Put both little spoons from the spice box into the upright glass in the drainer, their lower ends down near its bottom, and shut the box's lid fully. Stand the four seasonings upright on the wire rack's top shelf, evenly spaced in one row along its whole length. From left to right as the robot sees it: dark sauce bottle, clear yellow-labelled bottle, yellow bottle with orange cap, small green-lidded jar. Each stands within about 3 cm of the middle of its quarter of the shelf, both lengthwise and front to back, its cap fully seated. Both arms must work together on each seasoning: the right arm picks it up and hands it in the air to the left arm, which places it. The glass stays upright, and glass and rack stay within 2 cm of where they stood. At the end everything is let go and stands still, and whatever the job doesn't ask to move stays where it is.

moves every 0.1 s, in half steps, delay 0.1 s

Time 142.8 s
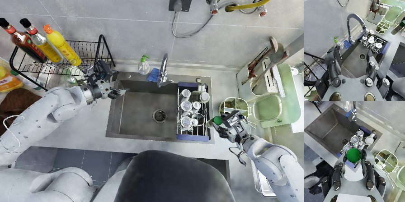C571 R574669285455558568583500555044e625625167 L474647322577539551555500417074e370630234

R473484517502496502490 L521514494500508502500
R482488512 L510512498
R482486512503496504490 L510510500498504500500
R482488514500496502490 L516510497498508500500
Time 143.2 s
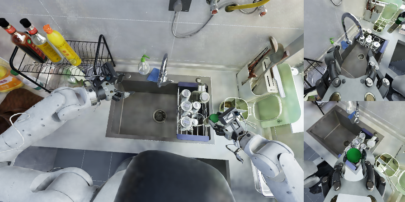C571 R570667287453558566582500558044e626636171 L479649320579540547551500414074e370627237

R475482517502496502490 L517514495498508502500
R472482515502496502490 L516514497500506502500
R472484515502494502490 L518514497500508502500
R474484515502494502490 L519514494498508502500
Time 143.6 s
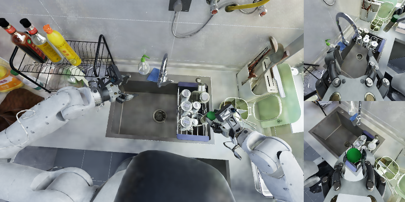C571 R566664289451558565580500560044e625645177 L483651317582540541545500411074e371625240

R474486515 L518514497498508502500
R474486515500496502490 L520514496498508502500
R481490510 L508510500
R481488510502496502490 L510510500500504500500
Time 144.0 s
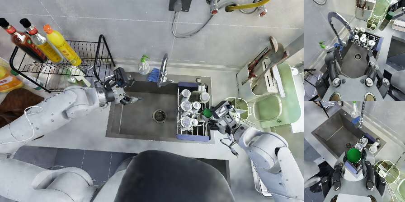C571 R561662292449557564578500563044e624651183 L488653315584541536539500408074e372621244

R479490510500496500490 L516512497500506500500
R474488513500494500490 L519516494498508502500
R474486513 L518514497498508502500
R474486513500496502490 L518512497500506502500
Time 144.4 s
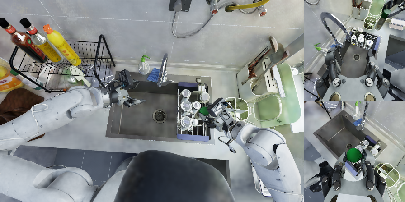C571 R557660293447558562576500565044e623654189 L493655313586542531534500406074e374619248

R474486513500494502490 L518512497500506502500
R474486513500494502490 L520514496498508502500
R474486513500494500490 L520514496498508502500
R483492509 L511510502
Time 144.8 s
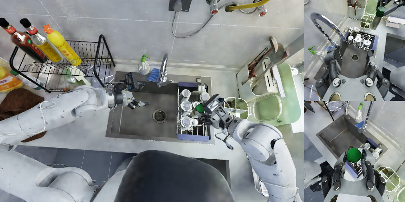C571 R552658296444557560573500568044e621656195 L497657310587542525528500404074e376616252

R481490510 L510510500500504502500
R477492508500496500490 L516510499500506502500
R471488509500494502490 L520512496500508502500
R474488511500494502490 L520512496500508502500
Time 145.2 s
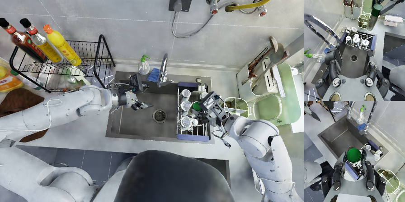C571 R548656297443557559572500570044e620657201 L501659308588543521523499403074e379614256

R474488511500494500490 L520512496500508502500
R473488509 L522510496500508502500
R471488509500494500490 L522510496500508502500
R471488509500494500490 L520508498500506502500
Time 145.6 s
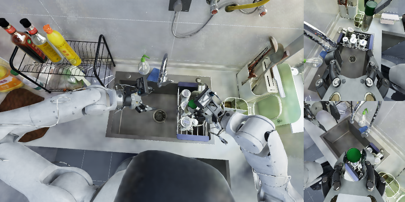C571 R543653299441558557569500572044e618658207 L506661305589544514516499401074e383611261

R481492508 L513506502
R483494505500496502490e500488512 L513504504500504502500
R483496505e502488512 L514506501500506502500
R483496505500496498490 L514506501502506500500
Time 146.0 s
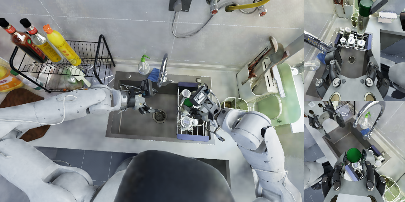C571 R539652300439557555567501574044e616657211 L510663303589545510512499401074e386610265

R482496503 L513506502502504500500
R482496503500496500490 L511506504500504502500
R484498503 L511504504
R484498503500496500490 L509502506502502500500
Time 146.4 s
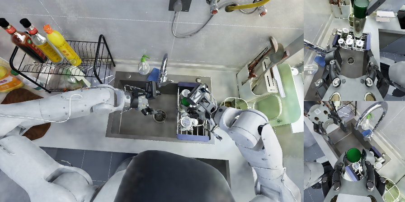C571 R536651301438557553565500576044e616656214 L513664302589546507508499400074e388609268

R486498503e501488508 L509502504502502500500
R489498504e505486505 L507502507500502502500
R493498503 L507502507500502500500
R493498503500498500490 L505502507502502500500
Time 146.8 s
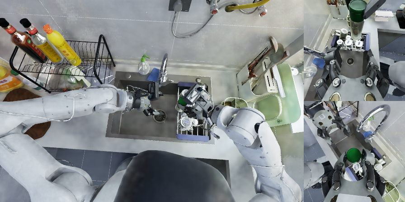C571 R533650301437557552564500577044e615654216 L515665301589546505506499400074e391608269

R492498501 L505504505
R490500502 L505502507500502502500
R490500502500498500490 L505502507
R490500502 L505502507502502500500
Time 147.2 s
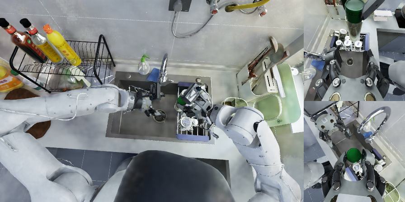C571 R532650301436557552563500578044e615654217 L517665300589546502503499400074e392608271

R491498504500498500490 L505502507
R490498502e503486506 L505502507500502500500
R490498502500498500490e503486506 L507502507
R494500503 L507502507502502502500
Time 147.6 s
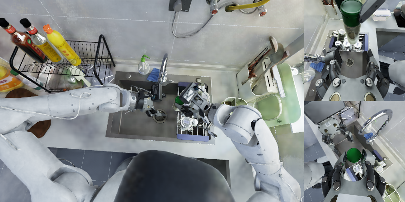C571 R530649302435557551562500579044e614653218 L518666299589546500501499400074e394608272

R496500503 L503500507
L500498510
L498498511
L498498511
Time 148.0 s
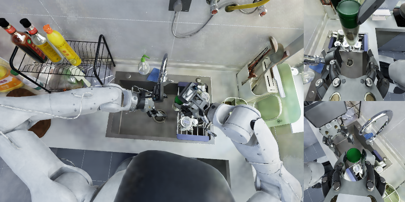C571 R529649302435557551561500579044e615652219 L519666299589546500500499400074e395607273

L498500509
L499500504
hold
hold
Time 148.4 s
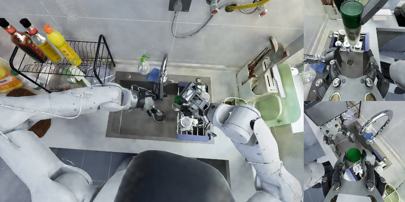C571 R529649302435557550561500579044e614652219 L519666300589546500500500400074e395607273

hold
R490500500 L504500501
R480500500 L510500500
R475500499 L512500500
R477500498 L510500500
R479500498 L509500502
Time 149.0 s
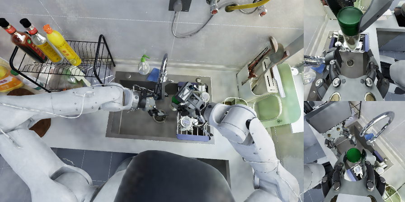C571 R526650302436557551562500578044e613653221 L521666300588547500500500400074e396607274

R481498497 L509500502
R487498496 L506500501
R489500498 L506500501
R487500498 L506500501
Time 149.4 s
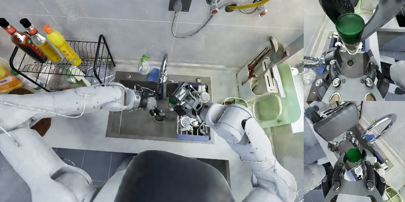C571 R523649302436557551562500579044e612653222 L522666300588547500500500400074e397607275

R485500497 L506500501
R487500496e501490504 L506500501
R489500498e503488504 L506500501
R492500500 L506498501
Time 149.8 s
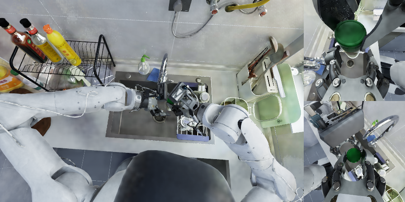C571 R520650302435557551562500579044e611652224 L523666300588547500500500400074e398607275

R492500500 L506498501
R489500498 L506500501
R489498498 L504500501
R489498498 L504500501
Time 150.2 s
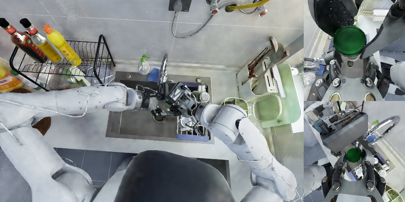C571 R519650302436557551562500579044e611651224 L524666300588547500500500400074e399606276

R489498498 L506498501
R489500498 L506498501
R491500498 L504500501
R493500497 L504500501
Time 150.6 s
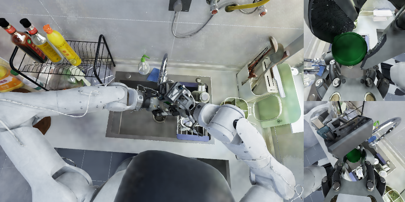C571 R517650302436557551562500579044e610651225 L525666300588547500500500400074e400606276

R494498499 L504500501
R496500499 L502498502498498498460
L500500502498498498460
L502500500500500500460
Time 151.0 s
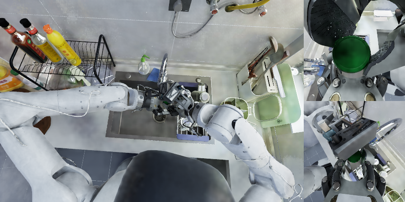C571 R516649302435557550562500579044e610651226 L525666301588547501501500400056e400606277

L503500493500502500460
L503498493500502498460
L501498494500502500460
L501500496
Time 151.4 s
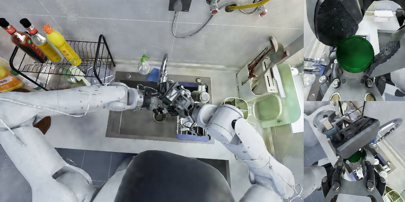C571 R516650302435557550561500579044e610651226 L525666301589546501501500400050e400606277

L501500496
L501500496
L501500496
L501500496
L501500496
L501500496
L501500496
R500500500500498500522 L501500496
R500500500500498500522 L501500496
R500500500498500500519
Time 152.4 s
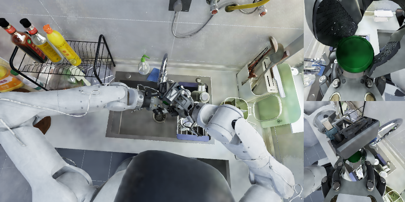C571 R516650302435557550561500579053e610651226 L525666301588547501501500400050e400606277

hold
hold
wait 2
R509500494 L492498501
R520500486 L482496501500498500490
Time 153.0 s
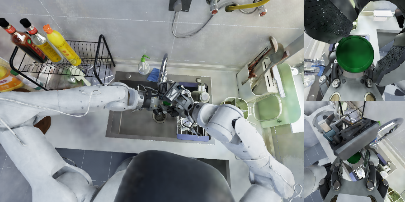C571 R516650302435558550561500579064e610651226 L525666300588547500501500400050e400606277

R527500483 L478498500
R527502483 L477500498
R527502483500502500500 L480500500500498500490
R527502483 L478498500
